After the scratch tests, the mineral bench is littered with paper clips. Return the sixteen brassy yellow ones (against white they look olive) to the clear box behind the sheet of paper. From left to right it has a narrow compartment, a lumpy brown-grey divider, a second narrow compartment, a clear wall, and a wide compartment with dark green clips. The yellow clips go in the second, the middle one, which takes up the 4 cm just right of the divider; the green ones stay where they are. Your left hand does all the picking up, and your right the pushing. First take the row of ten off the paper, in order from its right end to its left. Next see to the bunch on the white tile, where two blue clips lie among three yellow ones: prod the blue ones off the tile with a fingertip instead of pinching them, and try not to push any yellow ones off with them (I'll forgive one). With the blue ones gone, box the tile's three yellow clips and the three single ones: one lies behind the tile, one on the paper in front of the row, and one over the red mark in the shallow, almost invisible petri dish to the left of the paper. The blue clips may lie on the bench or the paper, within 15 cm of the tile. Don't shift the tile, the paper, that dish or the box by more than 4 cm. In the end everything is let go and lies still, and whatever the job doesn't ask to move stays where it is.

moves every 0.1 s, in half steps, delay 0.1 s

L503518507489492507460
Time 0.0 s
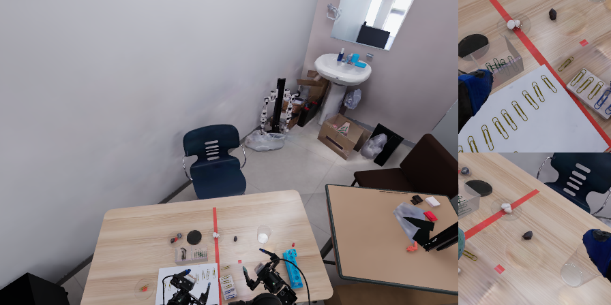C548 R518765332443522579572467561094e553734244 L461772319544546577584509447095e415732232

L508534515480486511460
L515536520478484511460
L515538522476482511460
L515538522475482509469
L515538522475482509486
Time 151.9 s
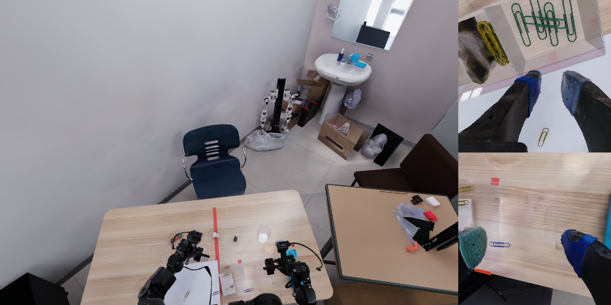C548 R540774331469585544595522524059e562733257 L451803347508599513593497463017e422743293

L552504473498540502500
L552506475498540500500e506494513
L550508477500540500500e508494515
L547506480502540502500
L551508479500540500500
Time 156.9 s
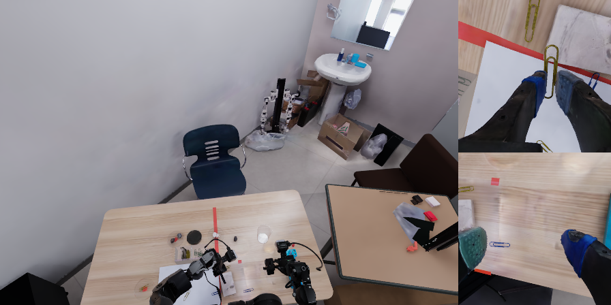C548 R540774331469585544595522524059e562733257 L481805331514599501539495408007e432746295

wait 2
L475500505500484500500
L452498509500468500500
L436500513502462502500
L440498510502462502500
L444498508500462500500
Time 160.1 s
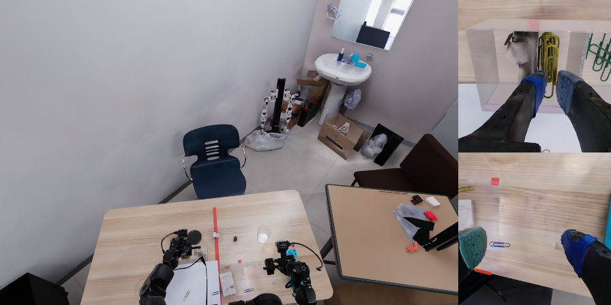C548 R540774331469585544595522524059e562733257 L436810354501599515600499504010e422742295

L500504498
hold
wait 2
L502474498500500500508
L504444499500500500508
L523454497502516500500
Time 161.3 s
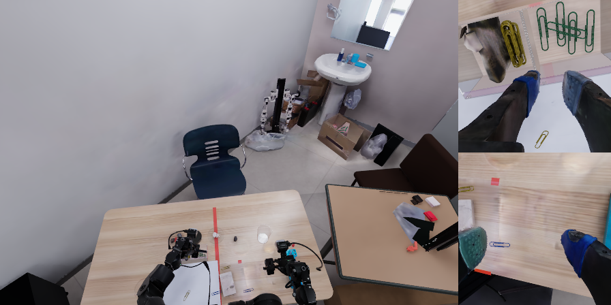C548 R540774331469585544595522524059e562733257 L447803351506599514597497477018e421741295

L553500485500540500500
L553500485498540500500
L550498487500540502500
L550498489500538502500
L550500487500538500500
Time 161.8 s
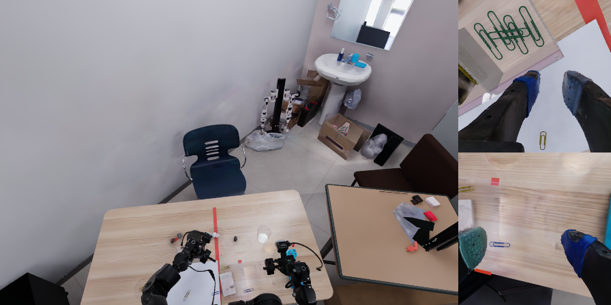C548 R540774331469585544595522524059e562733257 L461804346511599510583496444018e425742297

L552502487500540500500
L548508487500540502500e519492521
L548510489500538502500e524492519
L542516490502538502500
L544522490502538500500
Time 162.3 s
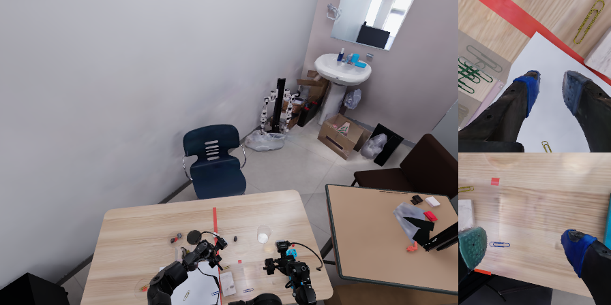C548 R540774331469585544595522524059e562733257 L474806342514599504558495419018e430741301

L536526491500536502500
L527524494500530502500
L517520496499522504500
L506512501499512504500e521508495
L506508503502510502500e517510492
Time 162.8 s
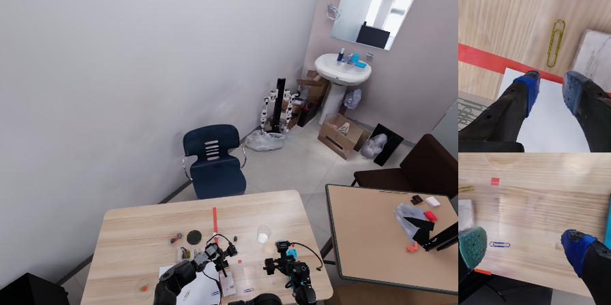C548 R540774331469585544595522524059e562733257 L483811339515599501535495406018e438742303

L511512495498510500500
L511512493498512500500
L510510497500510500500
L506510499502510502500
L508510497502512502500
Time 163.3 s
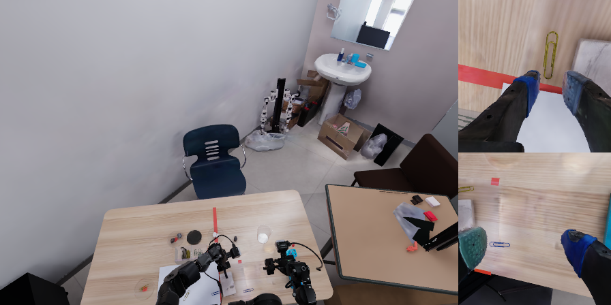C548 R540774331469585544595522524059e562733257 L485814338515599499526495404019e442743302

L506508499500510502500
L502504502
L497500506
L495500503
L497498504
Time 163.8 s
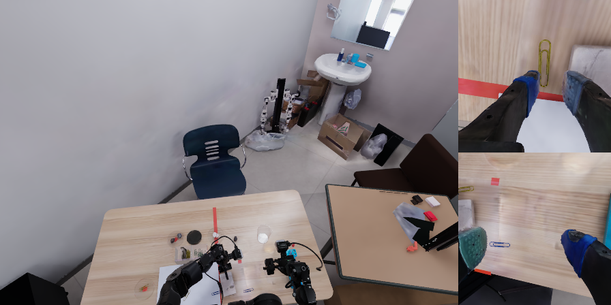C548 R540774331469585544595522524059e562733257 L487815338515599497521494402019e444743303

L497498504
L495500503
L495500503
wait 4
L500516502
L497534504
L496530499
L496520497
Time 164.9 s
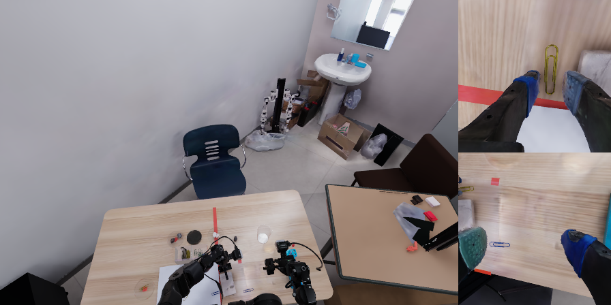C548 R540774331469585544595522524059e562733257 L487819339515599499521496402019e446742303

L497514493
L497514492
L499510494500502500487
L497508492498500500487
L498508488496500499495
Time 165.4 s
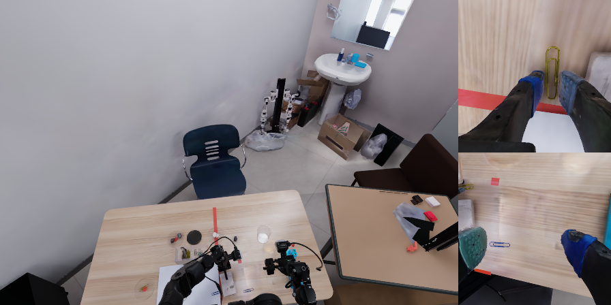C548 R540774331469585544595522524059e562733257 L486821340514599500520497402010e447742303

L500506488
L502506486
L502506486e503510490
L503488490496494499500
L505472495496488499500
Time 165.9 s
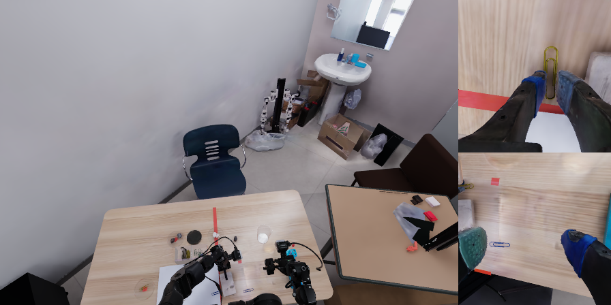C548 R540774331469585544595522524059e562733257 L486821339514599499520496402008e446743302

L483432506502476498500
L460402513504464499500
L470432512505476497500
L501472508505494495500
L508494501
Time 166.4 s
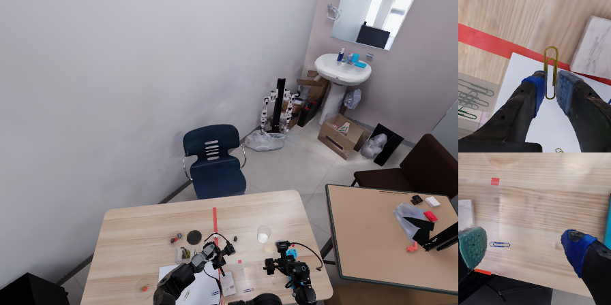C548 R540774331469585544595522524059e562733257 L480807339514599501538495408008e436744299

hold
L499496504
L499496504
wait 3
L477496503502484500500
L453494501502470500500
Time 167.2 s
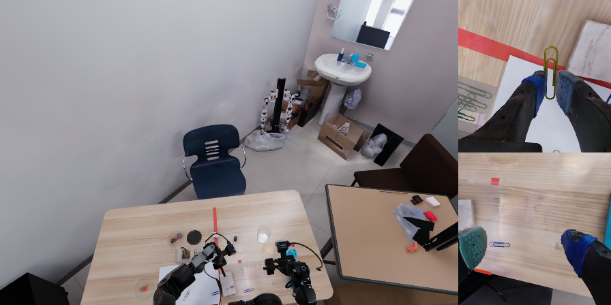C548 R540774331469585544595522524059e562733257 L481807339515599502540496408008e435745299

L438496497500464502500
L442496496500462502500
L448494497500464500500
L444494498500464500500
L442494498500462500500e458492482
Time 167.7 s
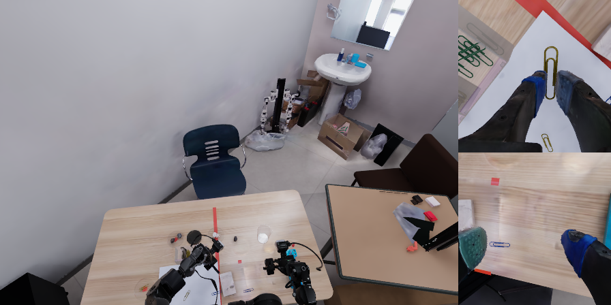C548 R540774331469585544595522524059e562733257 L467805339513599507567497426008e427745293

L444494498500464500500e460490482
L441494502502466502500
L445494500502464500500
L444494508502462500500
L446496513500462500500
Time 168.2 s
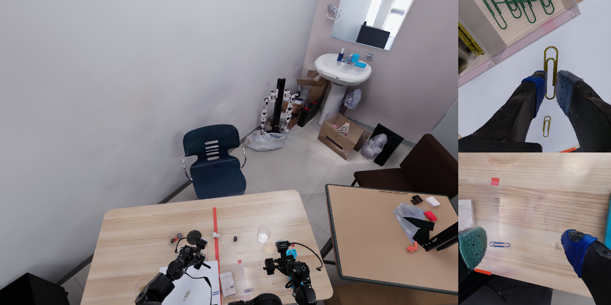C548 R540774331469585544595522524059e562733257 L452804340509599511588498452008e419744289

L450496523500464500500
L449498531500462500500e490488513
L456498542502462500500e499486524
L458494551503464505500
L480498527500478502500
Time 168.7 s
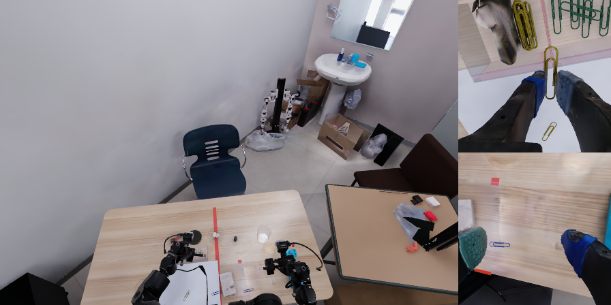C548 R540774331469585544595522524059e562733257 L440803347504599514599498484008e417742290

L490506527500480500500
L486512528500474500500
L484510528500476500500
L490514515500488500500
L495518505
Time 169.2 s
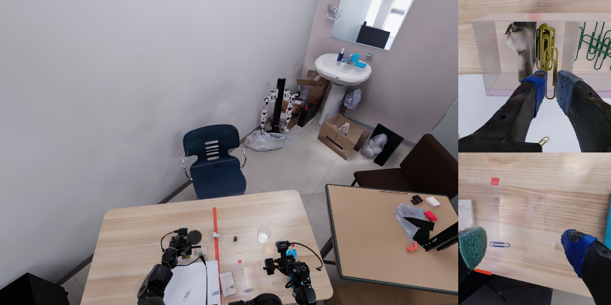C548 R540774331469585544595522524059e562733257 L436805353501599514600499503008e421742295

L500518500
L502516500
L502516500
L502516500
L500512500
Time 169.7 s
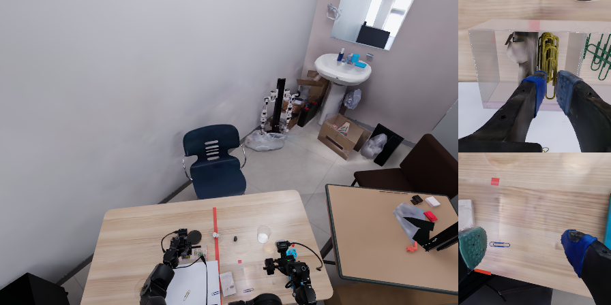C548 R540774331469585544595522524059e562733257 L436809354500599515600499504008e423742296

L500508500500500500505
L500506500500500500505
L502504500
hold
hold
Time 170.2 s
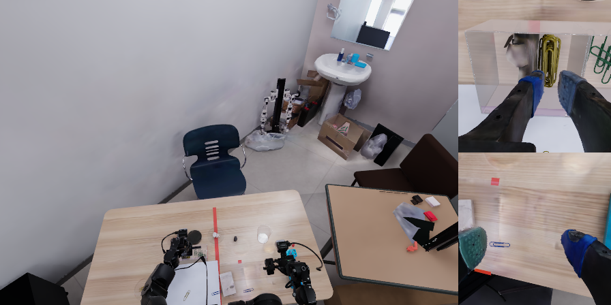C548 R540774331469585544595522524059e562733257 L436810354500599514600499504011e424742296

hold
hold
L501472496500502500508
L499442492500502500508
L501456468502512500500
L504484442502524498500
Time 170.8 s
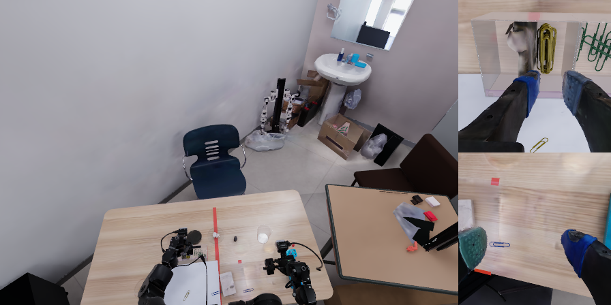C548 R540774331469585544595522524059e562733257 L436805353501599514600499503018e421742295

L507504436496522497500
L506506440498524500500
L507508434500528500500
L505514436496522499500
L507516438496522499500
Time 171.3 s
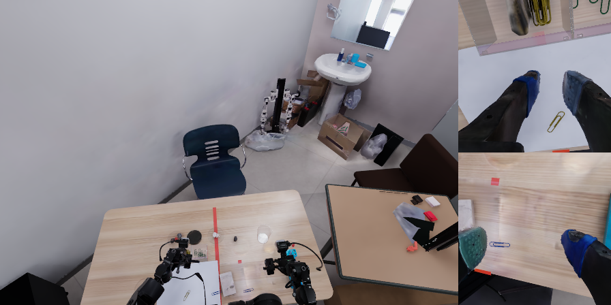C548 R540774331469585544595522524059e562733257 L437804338505599513598497482019e412742282

L507516434500528498500
L503516438498524500500
L502520440496522499500
L506520444498524500500
L500522439498522502500
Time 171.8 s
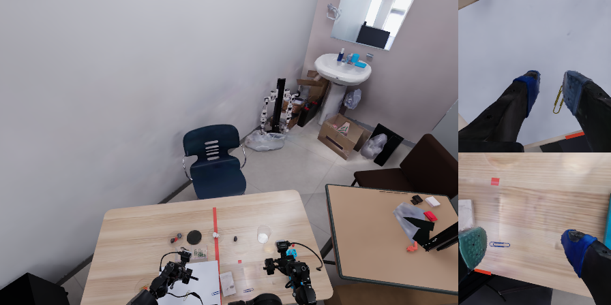C548 R540774331469585544595522524059e562733257 L439808324509599512593496463019e407740274

L503512464498514500500
L500510472498510500500
L500512474500512500500
L499514467498512502500
L502512474498510502500
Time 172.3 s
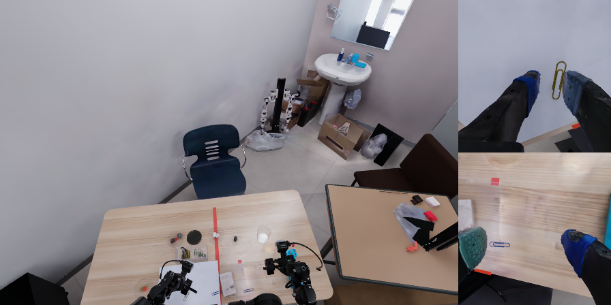C548 R540774331469585544595522524059e562733257 L439812316511599510588495452019e405739269

L501508480498508500500
L499508482498506500500
L499508482500506502500
L501508482500508502500
L501506480498508500500
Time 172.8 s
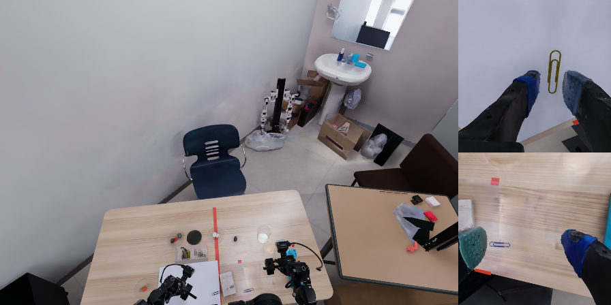C548 R540774331469585544595522524059e562733257 L440814312511599509585495447019e404738268

L498504488
L497502493
L497502495
L497502495
L497500495
L499500496
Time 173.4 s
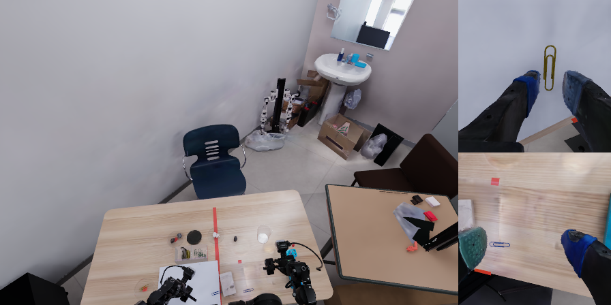C548 R540774331469585544595522524059e562733257 L440814310512599509584495445019e404738267

L499502496
hold
hold
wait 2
L501514496
L501530492
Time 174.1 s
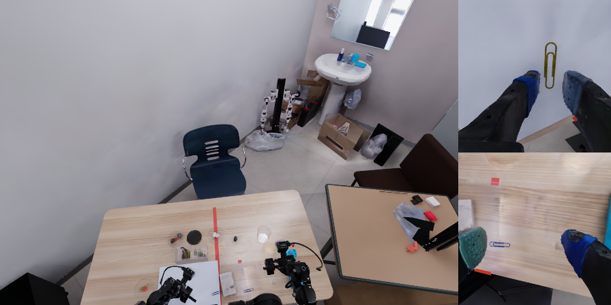C548 R540774331469585544595522524059e562733257 L440815310512599509583495445019e404738267

L501528490
L503520494
L500514500
L502514500
L502510500500500500487
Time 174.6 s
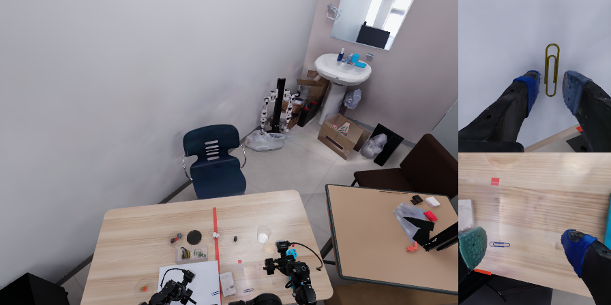C548 R540774331469585544595522524059e562733257 L439820308511599508583495445019e405739267

L504504501500500500487
L507504497498498498494
L509502495
L509502495
L509502495
L507486497500494498500
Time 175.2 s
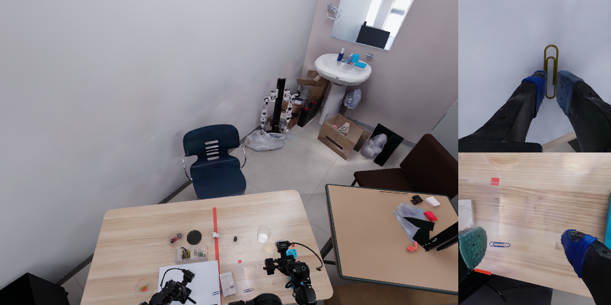C548 R540774331469585544595522524059e562733257 L439820309510599509583497445008e406739267

L506468499500490500500
L499430524502478502500
L486400557505464505500
L488430553510478503500
L494472529510494501500
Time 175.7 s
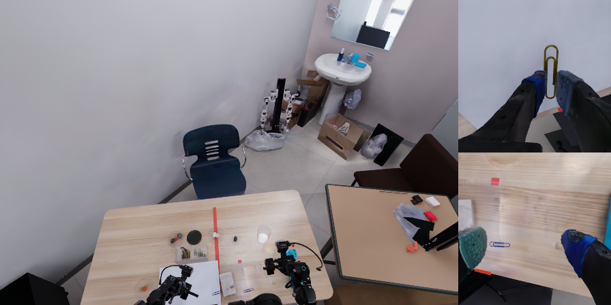C548 R540774331469585544595522524059e562733257 L441808312509599509592495460008e404738267

L491494507
L489496507
L489496507
L489496507
L493496505
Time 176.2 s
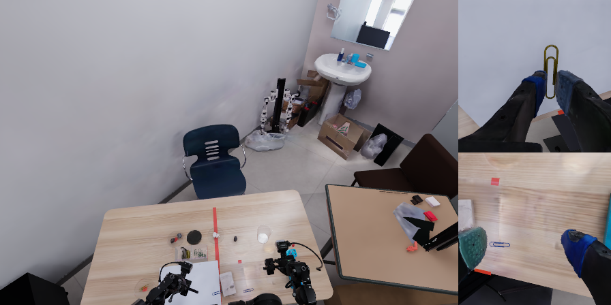C548 R540774331469585544595522524059e562733257 L440806313509599510592496461008e404737267

L495498503
L497498504
L497498504
hold
hold
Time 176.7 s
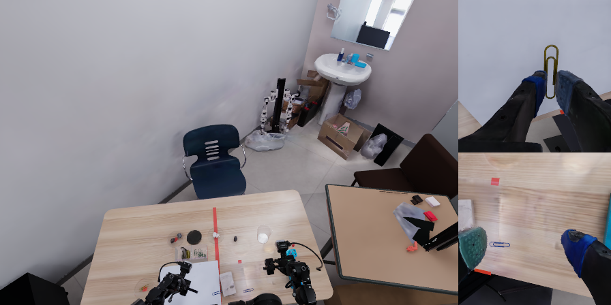C548 R540774331469585544595522524059e562733257 L440806314508599511592497462007e404737268

hold
L498496530500492500500
L496492560500482500500
L497492562502482498500
L496494560502482500500
L495494564500480500500
L498490574502478500500
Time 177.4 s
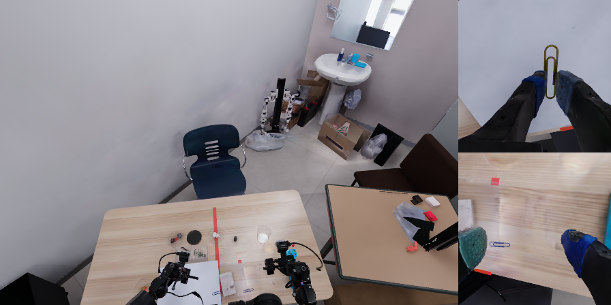C548 R540774331469585544595522524059e562733257 L438805326506599513596498474007e407740275

L494492574500476500500
L496494572500476500500
L494494572500476500500
L495502564500478500500
L494508556500482502500
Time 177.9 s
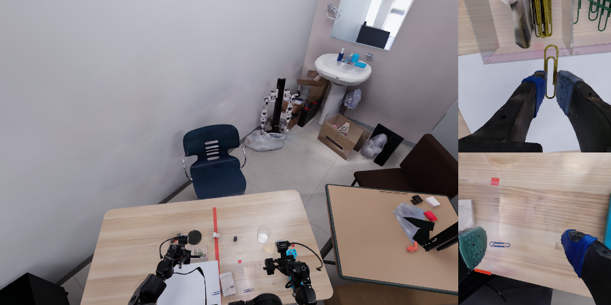C548 R540774331469585544595522524059e562733257 L437803343504599514600498491007e414742286

L496512544500484502500
L497508536500488500500
L497506520500492500500
L499510510
L502518502
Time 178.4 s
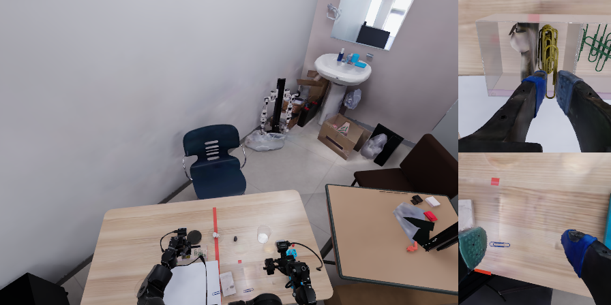C548 R540774331469585544595522524059e562733257 L436805353501599515600499504007e421742294

L504518501
L504518499
L504516499
L502516498
L502514498
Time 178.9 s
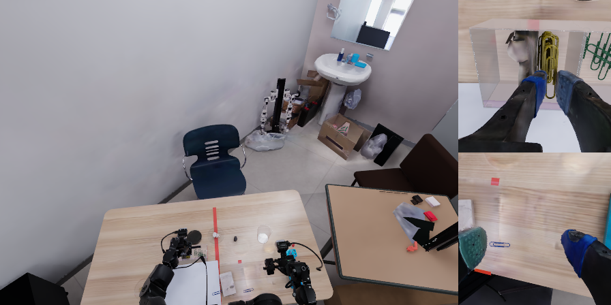C548 R540774331469585544595522524059e562733257 L436808354501599516600499504007e423742295

L503512496498500500505
L504508499498502500505
L504506499
L504504499
hold
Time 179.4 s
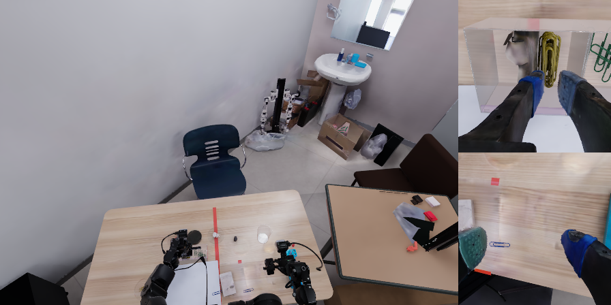C548 R540774331469585544595522524059e562733257 L436810354501599514600499504011e423743295

hold
hold
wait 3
L498472498
L494444497
L479452493502484500508
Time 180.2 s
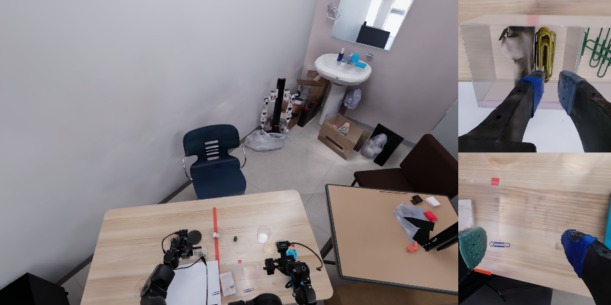C548 R540774331469585544595522524059e562733257 L437808353501599513600498504011e423743295

L468476485502468500508
L463494473500462498500
L464502469498462498500
L464502471498462500500
L465500473500460498500
